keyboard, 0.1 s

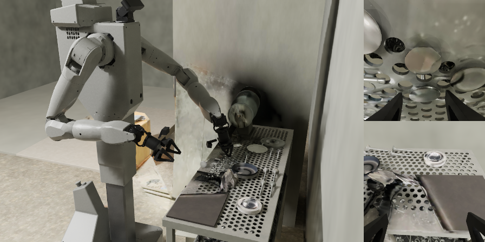R -30 677 1393, 87 39 -30, -32 0 -95, 89. L 259 828 1734, 26 96 3, -10 0 99, 48. Base. Head 0 52. Camera 849, 0 34 94, 100 0 0

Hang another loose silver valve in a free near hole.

-
